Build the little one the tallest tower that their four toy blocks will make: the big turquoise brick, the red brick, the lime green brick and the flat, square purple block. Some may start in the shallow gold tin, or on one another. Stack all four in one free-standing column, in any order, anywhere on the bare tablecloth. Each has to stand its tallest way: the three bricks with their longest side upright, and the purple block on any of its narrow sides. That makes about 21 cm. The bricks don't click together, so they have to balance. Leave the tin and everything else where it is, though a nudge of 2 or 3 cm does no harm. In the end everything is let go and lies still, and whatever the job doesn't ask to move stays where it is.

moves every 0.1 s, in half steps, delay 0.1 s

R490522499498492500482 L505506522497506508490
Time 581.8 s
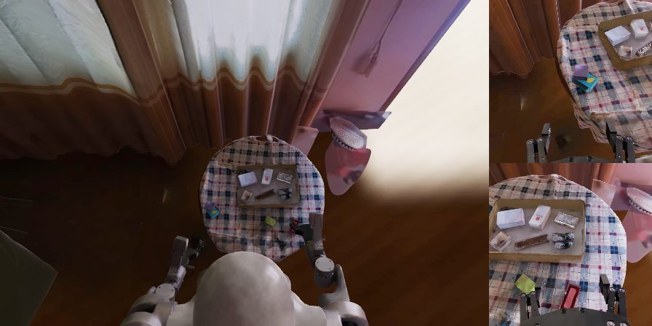C565 R566793326492557582599498511071e573744192 L456797305516558580598501479071e425727185

R478542499496484499483 L508514543492512515490
R467564494492464497489 L514512573488526528493
R461578493490446497500 L518512586481538539500
R471576494491436495500 L516502589482546543500
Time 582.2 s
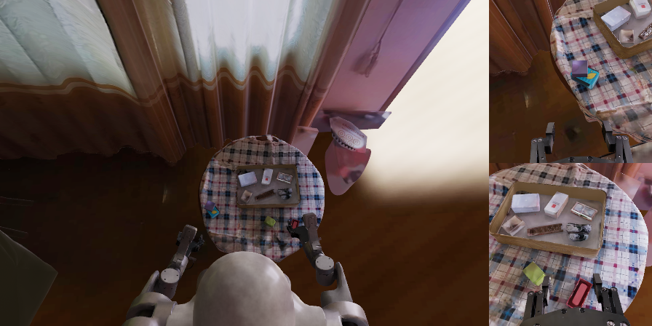C565 R559806324473562574594499535054e582745198 L458802316516571569591516462061e418735200

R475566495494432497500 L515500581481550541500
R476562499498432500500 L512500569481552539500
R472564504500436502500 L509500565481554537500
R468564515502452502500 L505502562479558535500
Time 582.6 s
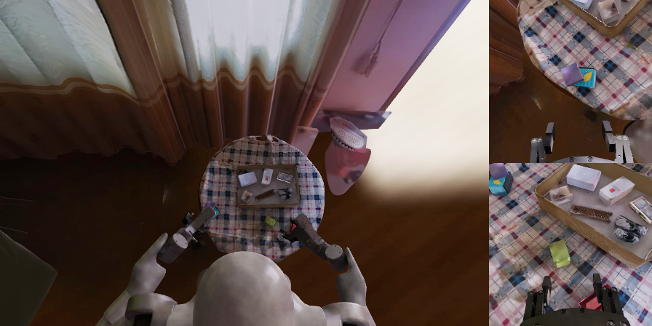C565 R552819323441562551565501576054e597746214 L462804328518585549563528428061e405739232

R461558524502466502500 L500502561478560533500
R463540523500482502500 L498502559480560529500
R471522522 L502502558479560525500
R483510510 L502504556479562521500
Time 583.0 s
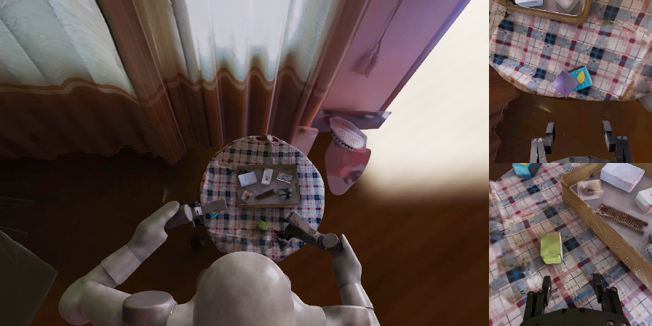C565 R546828327433562542553501585054e597749227 L463806337516596524519521404061e400730264

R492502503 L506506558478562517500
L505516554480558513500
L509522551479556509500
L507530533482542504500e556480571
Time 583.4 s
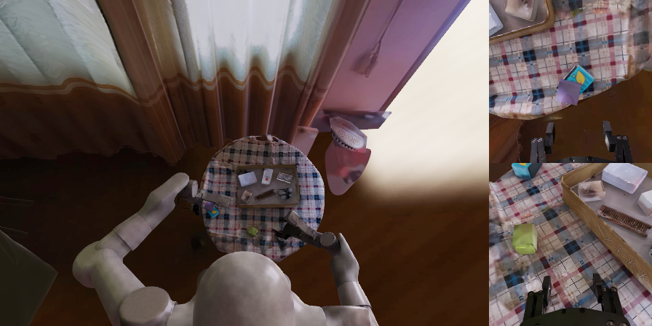C565 R545828327433562542553501585054e596750228 L464810346513599501473504404061e409725283

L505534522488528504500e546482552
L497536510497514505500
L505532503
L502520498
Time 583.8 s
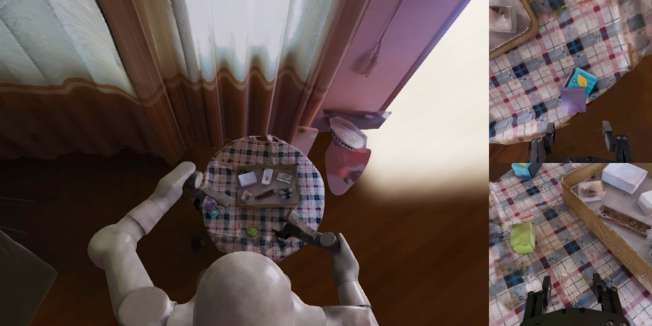C565 R545828327433562542553501585054e596750228 L465816350512599495462500408061e416724291

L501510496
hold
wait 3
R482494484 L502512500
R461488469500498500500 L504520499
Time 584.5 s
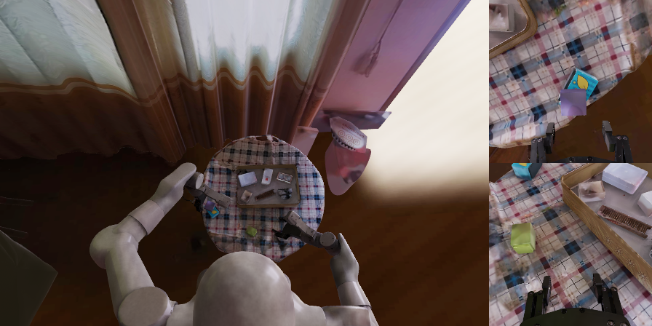C565 R544828327433561542553500585054e596750227 L466818349512599495462500408061e418725291

R436482444500492502500 L506534501
R424476432500488502500 L506542503
R427494452498490500500 L506540501e524504511
R436512479498494500500 L504536499498498498500e520502511
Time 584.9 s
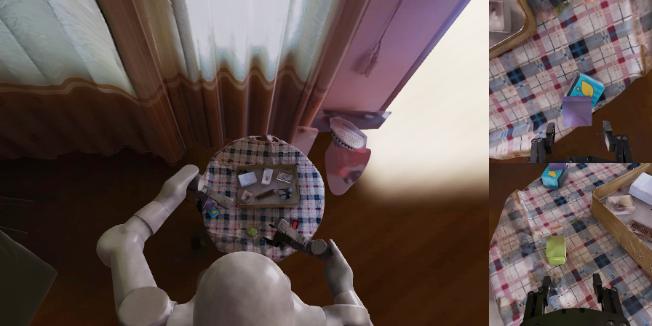C565 R530825316431561538548500588054e594750222 L467826349512599495462500408061e422727292

R454518500 L501524504
R469522508 L500516502
R487514508 L502508500
R496504503
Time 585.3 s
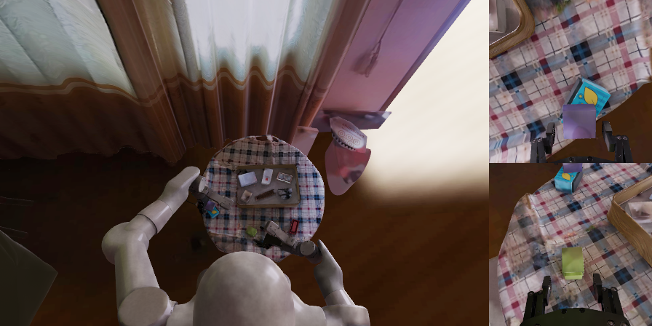C565 R523828317430561537547500588054e591751223 L467830350513599494462500407061e424727293

L500500500500500500465
L500500500500500500465
L500500500500500500476
L500500500500500500488
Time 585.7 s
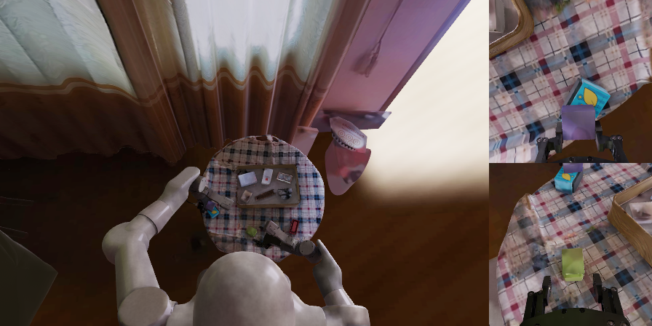C565 R523828317430561537547500588054e591752223 L467830350513599494462500407039e424727293

L500500500500500500488
L500500500500500500488
L500480500
L500462500
L499438504
L501422506
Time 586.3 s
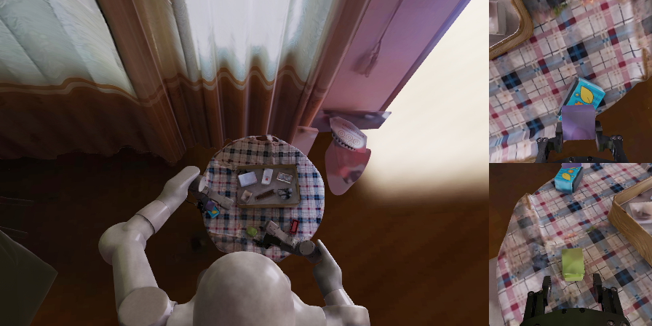C565 R523828317430561537547500588054e591752223 L467824349512599494462499408039e421725293

L501434508
L501452506e479464509
L501474504e489472510
L493490507
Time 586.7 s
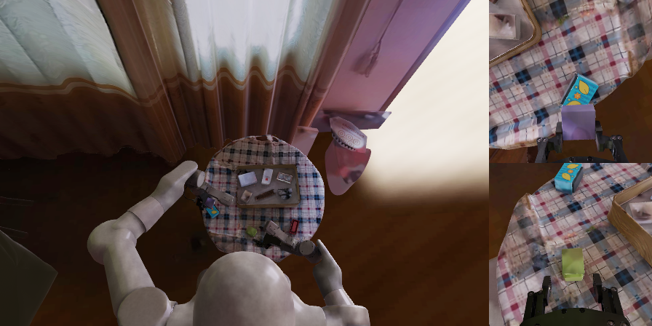C565 R523828317430561537547500588054e591752223 L468814349513599494462499407039e417720293

hold
hold
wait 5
R493506505 L510490501500496500490
R485510508 L520480499500492500490
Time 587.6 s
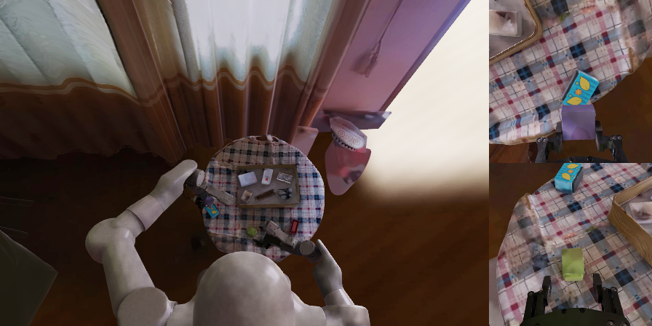C565 R523829317430561537547500588054e590752224 L468813350512599495464499407039e417720294

R472518514 L552504495500484500490
R464524519 L578532495500474500490
R466522519500498502500 L587566488500474500490e564538513
R470518516 L579584489500476500490e574544508
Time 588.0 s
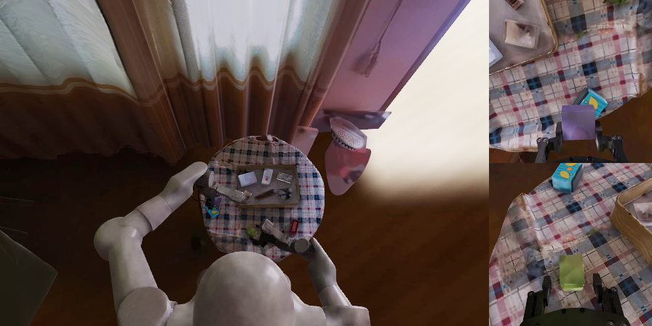C565 R518833320430561537547501588054e586754228 L481818350513599498480501402039e424723295

R477514511 L547588487498486502490
R481510507 L525582489498494500490
R488504504 L505562493
R492500501 L503544492
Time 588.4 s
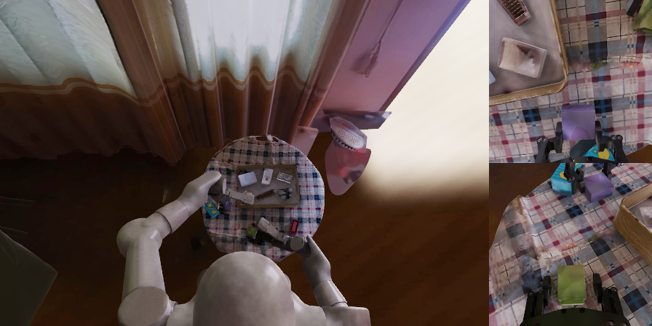C565 R515835322430561537547501589054e584755231 L487833349513599499486501401039e435730296

R494500501502498500464 L499524496
R496500501502498500464 L501510494
R496498501500500500475 L501502496
R496498501500500500488 L501502496
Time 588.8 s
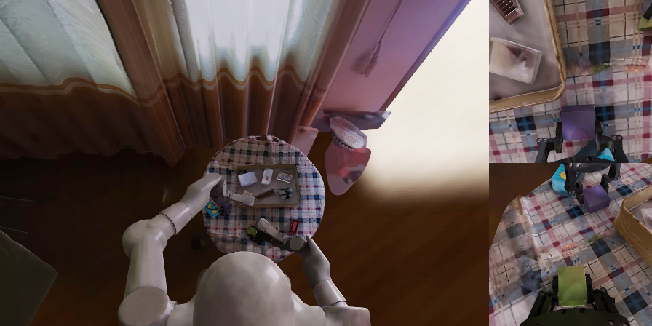C565 R515836322429561537546500589031e584755231 L487836349513599499486500401039e437731295

R496500501500500500488 L500504498
R496500499500500500488 L500504498
R496486499 L499502496
R496474499 L501502496
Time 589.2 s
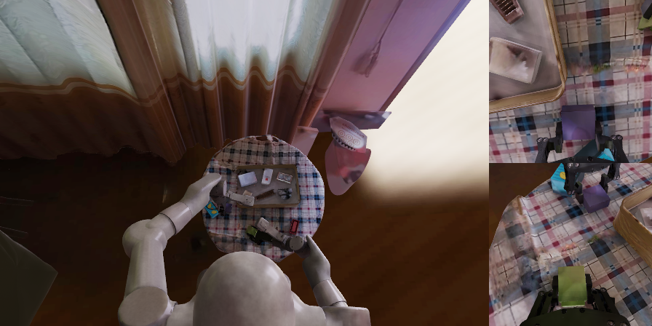C565 R515835322430561537546500589031e584755230 L487836349513599499486500401039e437731295

R498458500 L499502496
R500448500 L499504496
R500456500 L500504498
R500470498 L500502498
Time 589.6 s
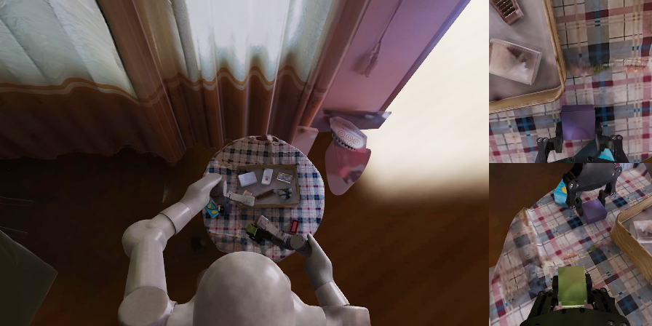C565 R515826322430561537546500589031e586754228 L487836349513599499487500401039e437731295

R500486498 L501502496
R500494500 L501502496
hold
hold
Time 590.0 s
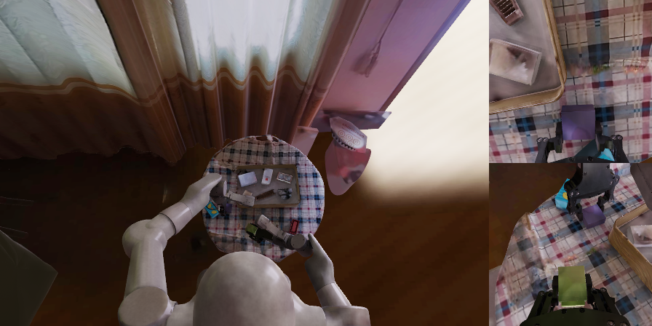C565 R515824322430561537546500589031e588753227 L487836348513599498486500401039e437731295

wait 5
R502496500509494493490 L500504500
R504490501520488483490 L500508500
R506488503534480471490 L502508500
R508490503543472462490 L502506500
R508494501542468456490
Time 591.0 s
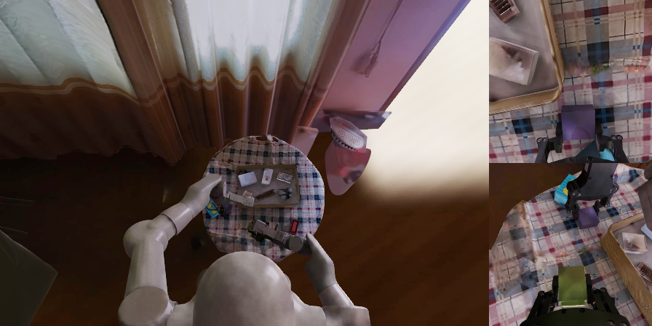C565 R518823323438566542531472591031e592752227 L487837348512599498486500401039e438732295

R508494501542466454490
R508494503540464454490 L504500499500500500524
R508498503538464452490 L504500499500500500524
R509498505536464451490 L502500500500500500519
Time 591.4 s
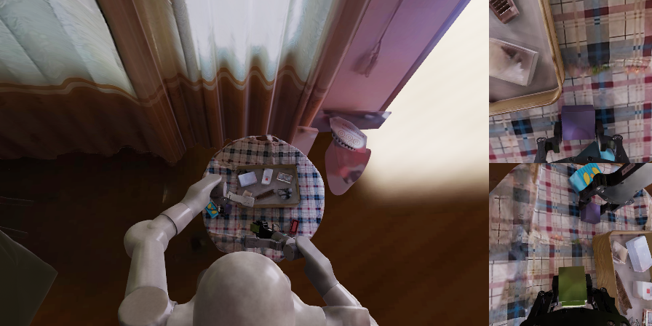C565 R521822324451573549493441581031e598749230 L487838348513599498486500401058e438732295

R506498503534462451490 L500500500500500500505
R507500505529462449490
R507502505527462448490
R507500505525460448490 L498490500
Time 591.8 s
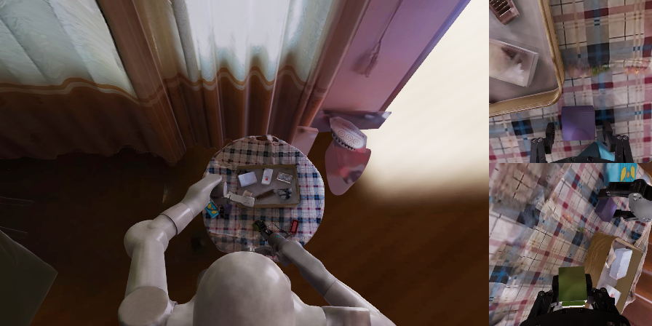C565 R523823325466577554449437558031e602746236 L487838348513599498486500401062e437732295

R508502503523460448490 L498480500
R509504505521458447490 L494458503
R506506503517458445490 L495442505
R509506505514460443490 L495436507
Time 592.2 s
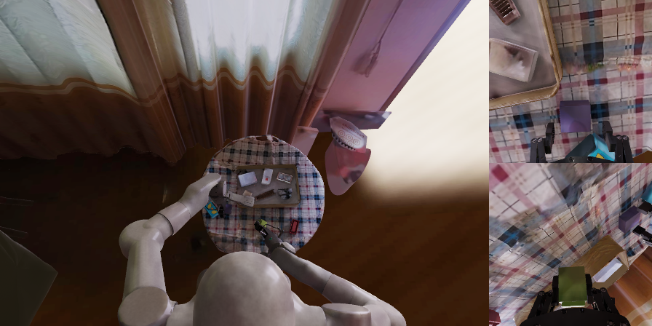C565 R527824326482579558414458530031e602745245 L486831347512599498486500401062e433729295

R507508507512458444490 L495434507
R505512505509462450490 L497448508
R507514505506468457490 L499462508
R502526502504478471490 L501480504
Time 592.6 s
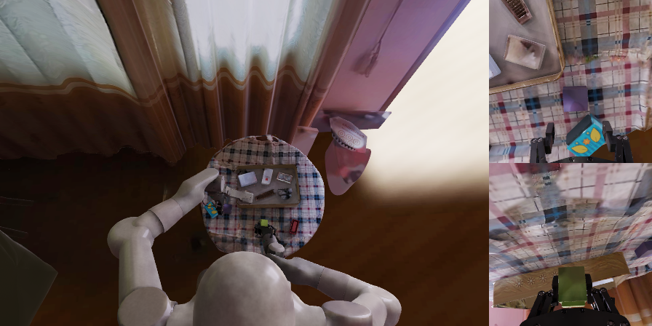C565 R529826327496579561400492503031e600745252 L485821348512599498486500401062e428726296

R498536502502486484490 L501490504
R496540499499494492490 L500496502
R496536501 L500496502
R496522499 L501496504
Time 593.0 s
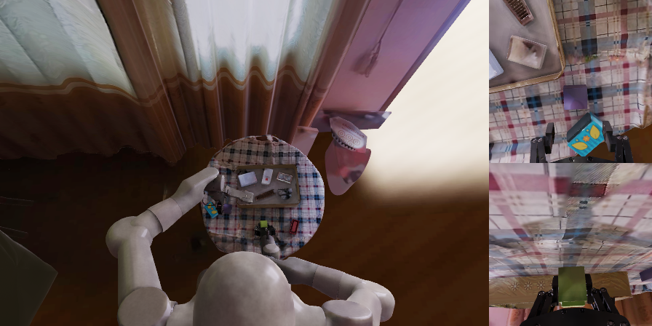C565 R530833328498579561400500498031e597746254 L485821348512599498486500401062e427725296

R495510497 L501496504
R494502499 L500496502
R496500499 L502496502
R496500499 L502496502
